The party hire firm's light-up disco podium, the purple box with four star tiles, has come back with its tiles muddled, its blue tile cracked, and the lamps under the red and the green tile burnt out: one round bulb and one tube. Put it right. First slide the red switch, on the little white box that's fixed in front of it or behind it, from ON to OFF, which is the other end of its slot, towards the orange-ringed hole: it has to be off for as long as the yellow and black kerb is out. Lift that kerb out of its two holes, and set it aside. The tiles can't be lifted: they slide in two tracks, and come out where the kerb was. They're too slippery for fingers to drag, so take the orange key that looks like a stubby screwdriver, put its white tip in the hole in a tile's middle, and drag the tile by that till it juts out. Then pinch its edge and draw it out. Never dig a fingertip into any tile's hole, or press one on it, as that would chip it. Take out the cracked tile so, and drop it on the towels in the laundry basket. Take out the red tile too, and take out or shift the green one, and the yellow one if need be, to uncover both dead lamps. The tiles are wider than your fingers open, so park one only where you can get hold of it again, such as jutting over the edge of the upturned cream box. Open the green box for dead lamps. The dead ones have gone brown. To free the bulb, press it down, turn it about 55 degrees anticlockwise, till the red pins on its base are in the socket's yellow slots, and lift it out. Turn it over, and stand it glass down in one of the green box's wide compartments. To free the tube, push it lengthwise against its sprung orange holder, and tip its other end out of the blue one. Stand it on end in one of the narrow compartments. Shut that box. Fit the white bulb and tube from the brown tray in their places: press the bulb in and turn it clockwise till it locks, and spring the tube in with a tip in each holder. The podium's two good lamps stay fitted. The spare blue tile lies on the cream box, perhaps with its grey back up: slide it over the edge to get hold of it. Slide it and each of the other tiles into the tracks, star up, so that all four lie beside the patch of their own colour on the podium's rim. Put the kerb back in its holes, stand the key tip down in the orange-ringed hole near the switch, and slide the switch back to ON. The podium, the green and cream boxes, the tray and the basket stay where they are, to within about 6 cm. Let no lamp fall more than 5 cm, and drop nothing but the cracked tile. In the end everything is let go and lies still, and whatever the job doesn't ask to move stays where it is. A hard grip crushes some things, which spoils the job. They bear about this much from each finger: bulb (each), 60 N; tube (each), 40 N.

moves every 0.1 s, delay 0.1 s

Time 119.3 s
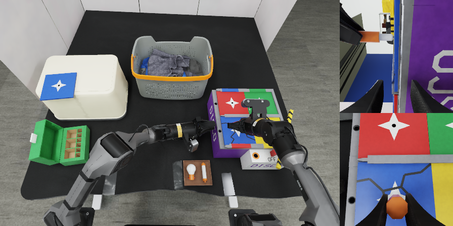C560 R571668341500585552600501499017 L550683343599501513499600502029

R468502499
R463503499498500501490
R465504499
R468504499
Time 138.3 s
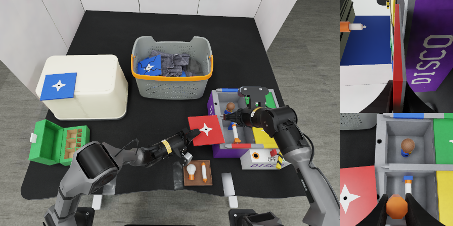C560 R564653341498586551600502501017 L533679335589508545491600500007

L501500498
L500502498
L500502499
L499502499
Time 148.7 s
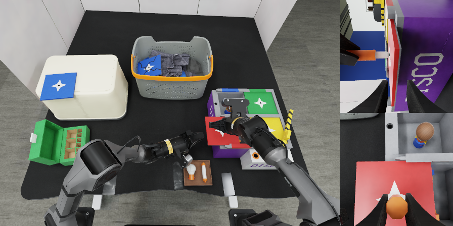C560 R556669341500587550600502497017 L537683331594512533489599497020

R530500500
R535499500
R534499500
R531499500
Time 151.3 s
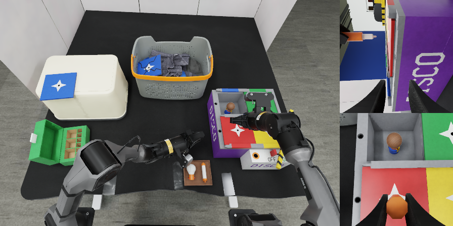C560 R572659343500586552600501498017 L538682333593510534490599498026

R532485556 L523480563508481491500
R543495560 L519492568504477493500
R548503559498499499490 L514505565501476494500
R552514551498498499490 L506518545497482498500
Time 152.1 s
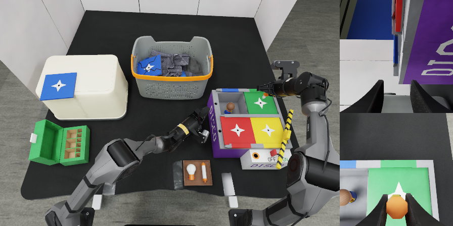C560 R601659373501585552600500498017 L545683362577501564498600501028

R504523504 L505499499
R501514503 L504499499
R501510502 L504499499
R501509502 L503499500
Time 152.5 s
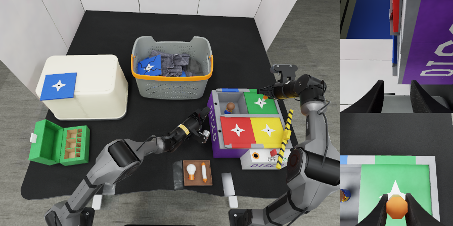C560 R602664374500586551600500500017 L546683362577501564498600501028

R501509502
R501508502
R501508502
R501507501
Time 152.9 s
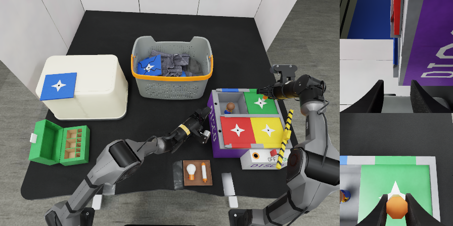C560 R602664374500586551600501500017 L546683362576500564498600502028

R501505500
R500502500
hold
hold
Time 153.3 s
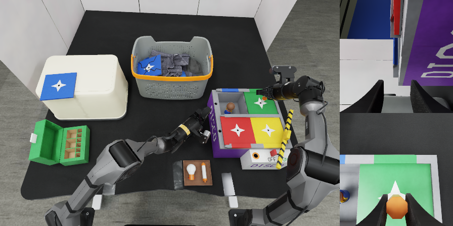C560 R603666374499586550600501499017 L546683362576500564498600502028

hold
R500502501 L498500502
R501504501 L497500504499500500500
R500503501 L497501503
R500502500 L498501502
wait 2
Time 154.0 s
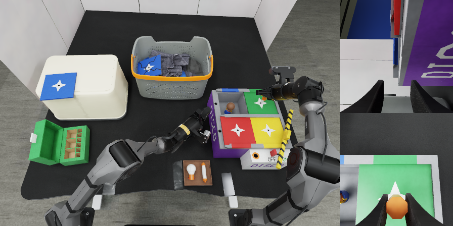C560 R603667374499586550600501499017 L546683362576500564498600501028

R500503500
R500505500
R500505500
R500503500
R497502500
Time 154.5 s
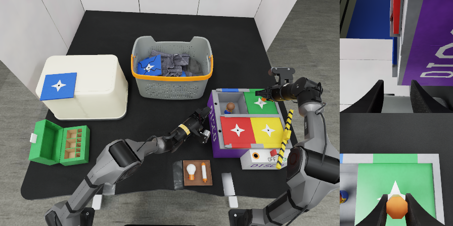C560 R603668374499586550600501500017 L546683363576501564498600501028

R493501499
R485501499
R478500499
R468498498
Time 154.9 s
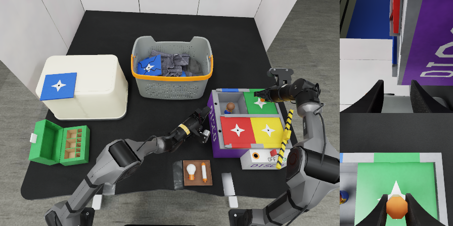C560 R601669375499586550600501499017 L546683363576501564498600501028

R460498497
R457498496
R457498496
R457498496500500501490
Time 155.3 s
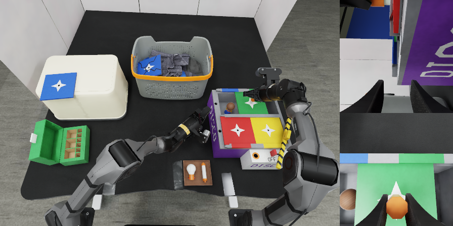C560 R590669375500586550600501500017 L546683363576501564498600501028

R458498496
R458498496
R458498496
R458499496
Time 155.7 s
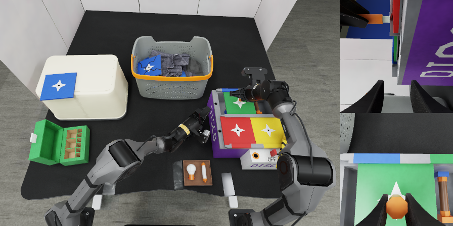C560 R577669375499586550600501500017 L546683363576501564498600501028

R458499496499500501490
R458499496
R459499497
R466499498
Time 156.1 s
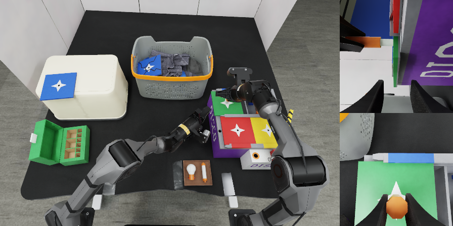C560 R563669374498586550600502500017 L546683363576501564498600501028

R471499498
R482499498
R490499498
R498494499
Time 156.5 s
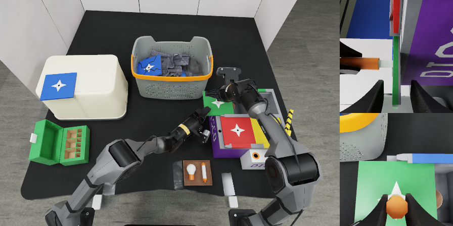C560 R555669374498586550600502500017 L546683363576501564498600501028

R501490499
R502481499
R503474499
R502479498 L500500500500500500472
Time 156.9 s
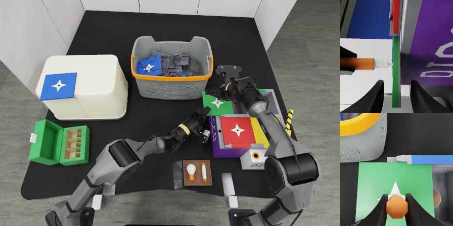C560 R555666375499587550600502499017 L546683363576501564498600501028

R501486498 L500500500500500500472
R501492497 L500500500500500500487
R500493498 L500501500500500500494
R500494498 L500501500500500500494
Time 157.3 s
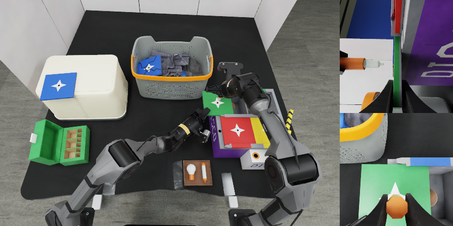C560 R555663374499587549600502500017 L546683363577501564498600501007

R500494498 L500501500500500500494
R501495499
R501495499
R501495500
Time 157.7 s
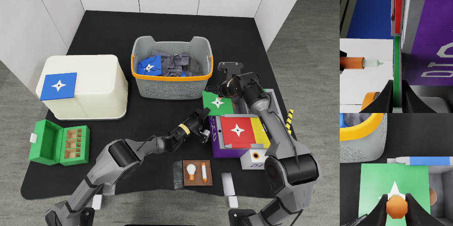C560 R555663374499587549600502499017 L546683363577501564498600501007

R500497500
R500498500
hold
hold
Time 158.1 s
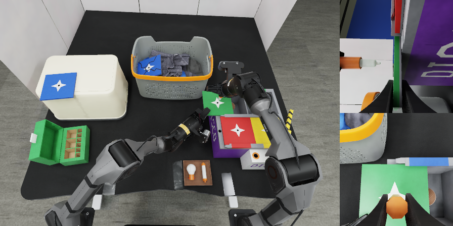C560 R555662374499587549600502499017 L546683363577501564498600501007

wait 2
L495500500
L490499499
L480500499
L472500498
L471500498
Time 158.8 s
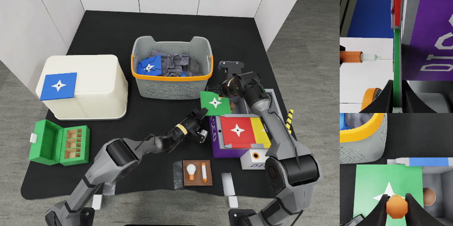C560 R555662374499587550600502499017 L542683363577501564499600501007

L473499498
L481499499
L488498499500499502494
L487493499500499504494
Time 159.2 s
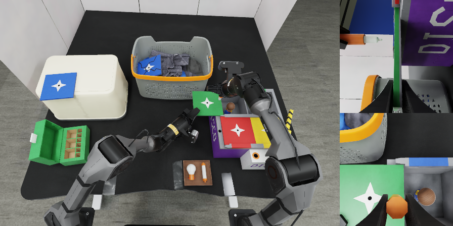C560 R555662374499587550600502499017 L535683363577501564499600501007

L482488498500500506494
L481487499500500506494
L482486500501500505494
L485485498501499503494
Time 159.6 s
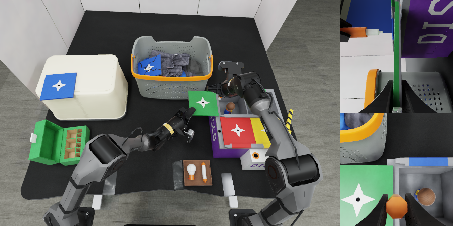C560 R555662374499587550600502499017 L529681362576506564493600500007

L487483496
L473476491500497501494
L457468486500495501494
L442460485501492500494
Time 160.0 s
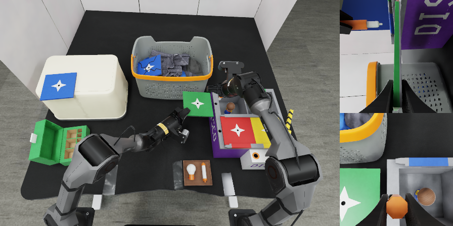C560 R555662374499587550600502499017 L522679360575511565489599496007

L434456485502490499494
L431453486503489498494
L431451486504488497494
L432448487506487495494
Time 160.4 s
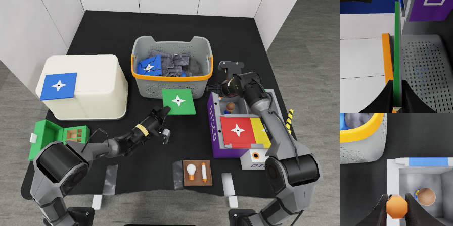C560 R555662374499587550600502499017 L500667355568512573488599494007

L433448487508487494494
L432448488509485493494
L432448488510484493494
L431452490510483493494
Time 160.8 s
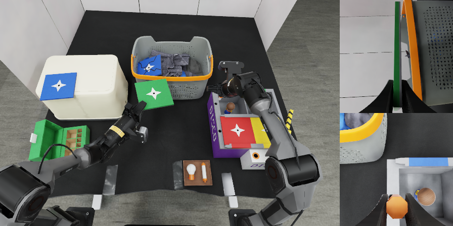C560 R555662374499587550600502499017 L477652352556504583493600499007

L428458493510482494494
L425476503506479495494
L424491511502478496494
L430507522497479497494
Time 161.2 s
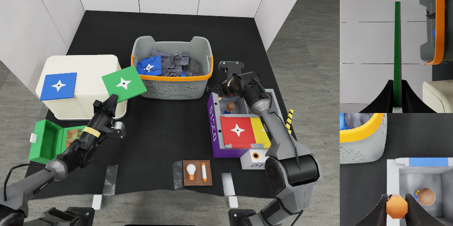C560 R555662374499587550600502499017 L453642353537496593497600506007

L435517530495480498494
L452526532493485498494
L465529531493489499494
L480518520496494499494
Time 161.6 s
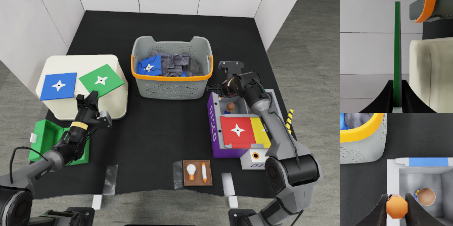C560 R555662374499587550600502499017 L434652363518505598497600496007

L489507511499496499494
L495496506
L497491504503499499494
L498490504503499499494
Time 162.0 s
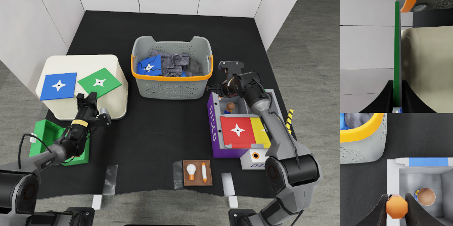C560 R555662374499587550600502499017 L430658366514510598497599490007

L498490504503499499494
L499490503503499499494
L499490503504499499494
L499492502503499499494
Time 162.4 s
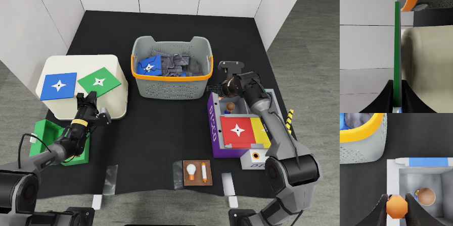C560 R555662374499587550600502499017 L430657366514510599498600491007

L500493502
L500495501
L500496500
L500498500
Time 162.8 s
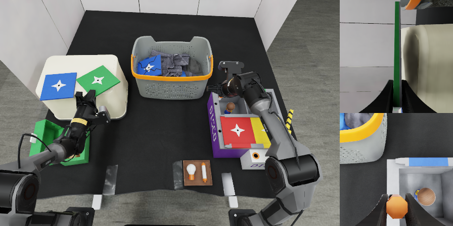C560 R555662374499587550600502499017 L430656367512508599499600492007

hold
hold
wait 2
R506497493 L500504500501501501494
R512495485 L500509500503501501494
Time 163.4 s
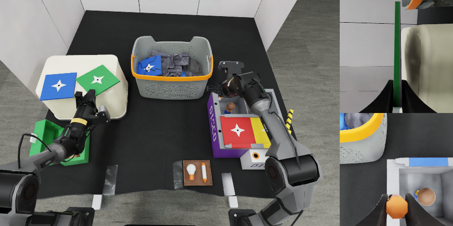C560 R555662374499587550600502499017 L429655367512507599499600493007

R525494467 L501516500504501501494
R536494452498501500490 L502522500503501501494
R540495441 L502520499
R538495436 L501515498501501501494
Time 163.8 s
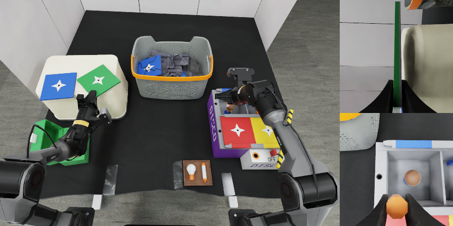C560 R563659361500587549600500499017 L430658368513502599499600498007

R534495431502500501490 L501510498
R530494430505500501490 L501507497
R526492430509500500490 L501506497499501500522
R523491431512501499490 L501507497498501500522
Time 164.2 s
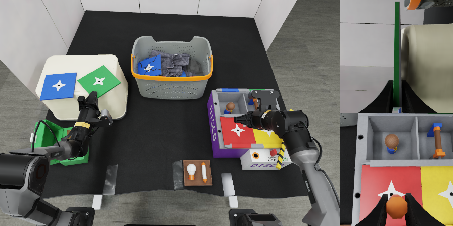C560 R574655337500586551600500499017 L430660368513499599499600501010

R521498437512501498490 L502508498498501500515
R520506442512502496490 L502509498497501500500
R520527470500501499490 L501508498497501500500
R521542495489501502490 L501507498
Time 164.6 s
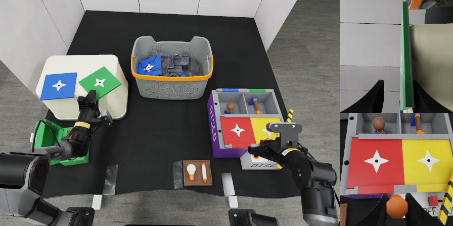C560 R581654315505578562600497496017 L430660368513499599499600502028

R515538509487500504490 L500508492496501500500
R510530511489500505490 L499508486495500500500
R505517508494500504490 L498509472492500500500
R502509506497501503490 L497508462490500500500
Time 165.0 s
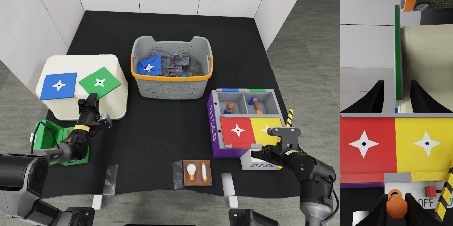C560 R586664314502585552600499497017 L430662364514502599499600498028

R501505504 L497508464490500500500
R501503504 L498508470491500501500
R501503504 L499506483494499500500
R501503504 L499504492497499500500
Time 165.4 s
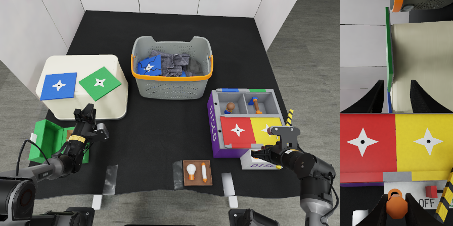C560 R586665315502586551600500497017 L429664353514511598498599489028

R501502503 L499502497
R500501502 L498500499
hold
hold
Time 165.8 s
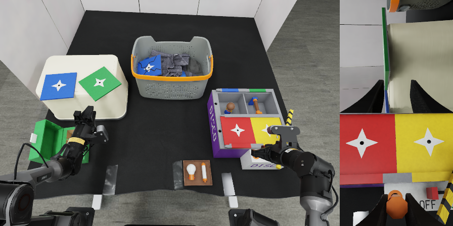C560 R586666315501586551600501496017 L429664352514513598498599488028

hold
hold
hold
hold
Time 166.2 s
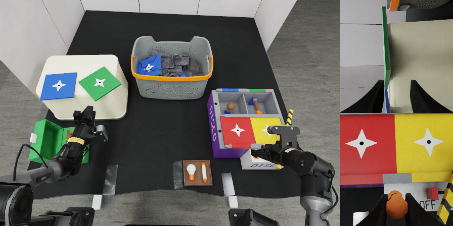C560 R586666315501586551600501496017 L428664352513513598498599487028

hold
hold
R499505500
R499510501
R499516501499499500490
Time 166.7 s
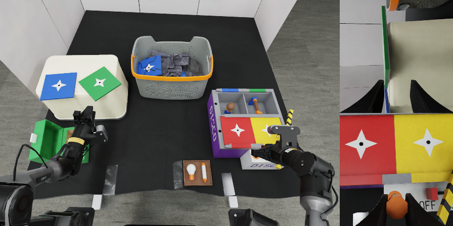C560 R586666316501586551600501496017 L428664352513513598498599487028

R498521500
R499522499498499500490
R500523499
R500522499
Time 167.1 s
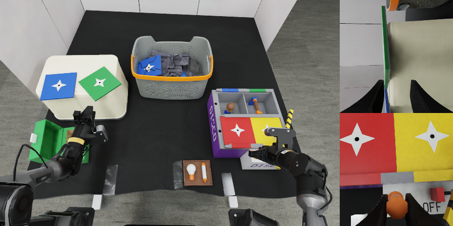C560 R586672316501586550600502495017 L428664352513513598498599487028

R500521499
R500515499
R500509499
R500505499
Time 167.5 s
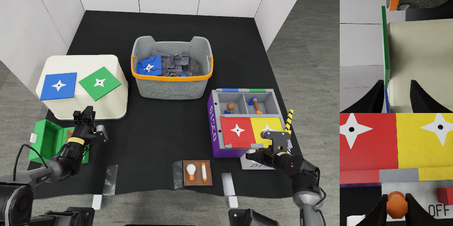C560 R586679316500587549600502496017 L428664352513513598498599487028

R500503499
R500503499500500500525
R500503499500500500525
R500503499500500500519
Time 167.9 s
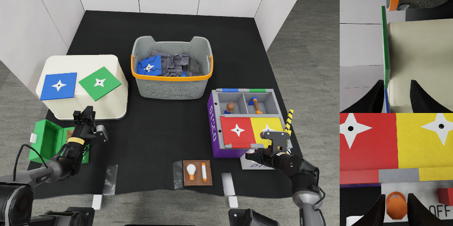C560 R586679316500587549600502496031 L428664352513513598498599487028

R500502498
R500502498
hold
hold
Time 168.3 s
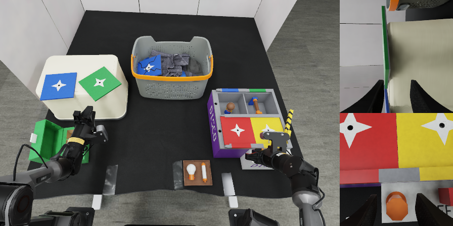C560 R586680316500587549600502496041 L428664352513513598498599487028

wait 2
R500493498
R500487496
R502469498502501499517
R504452500504501498517
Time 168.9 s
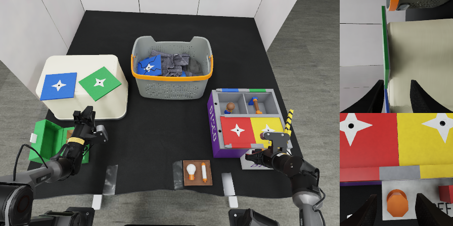C560 R586678315500587549600503496045 L428664352513513598498599487028

R508436518507503498508
R510429534509504499500
R509435550508507501500
R506446558505508504500
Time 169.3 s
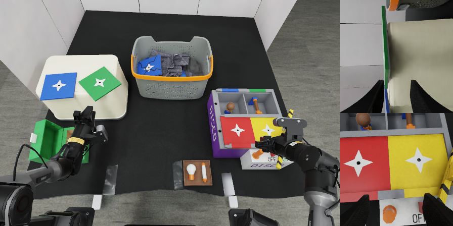C560 R589657323504582558600500493057 L428664352513513598498599487028

R499463564501511507500
R494474568499512509500
R485492569496514510500
R479507568493515510500
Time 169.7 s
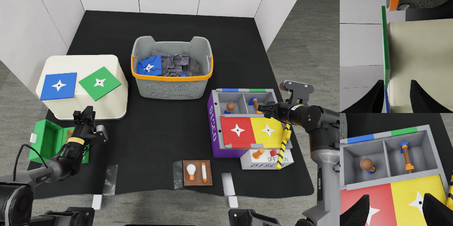C560 R590645347504581559598509482057 L428664352513513598498599487028

R471531559489516509500
R466548550486516508500
R464560537484516505500
R464564528483515502500
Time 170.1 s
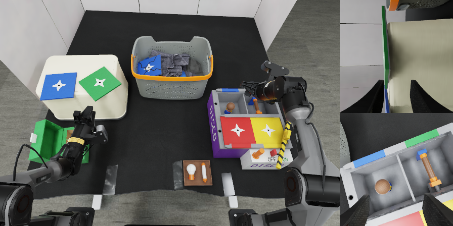C560 R581657367504588547592515464057 L428664352513513598498599487028

R471559514485513500500
R478553504486510498500
R488532499491506498500
R495514499496504498500
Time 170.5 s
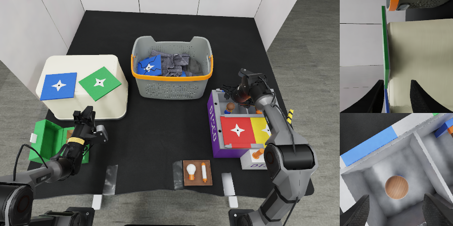C560 R571679372507595530586509450057 L428664352513513598498599487028

hold
R500496500
R500496500
R500496500
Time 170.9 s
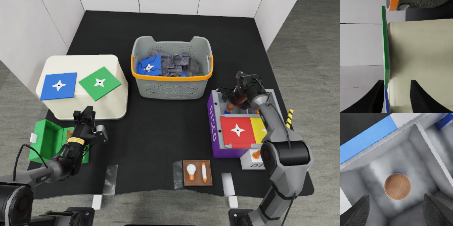C560 R571682371508596527585507448057 L428664352513513598498599487028

R500496500
R500496500
R500496500
R500497500
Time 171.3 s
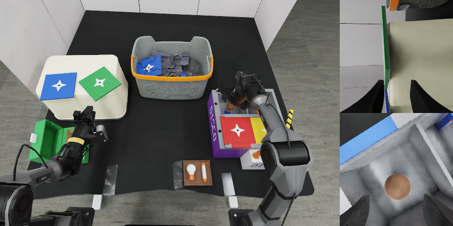C560 R571682372509596527585507448057 L428664352513513598498599487028

R500497500
hold
hold
hold
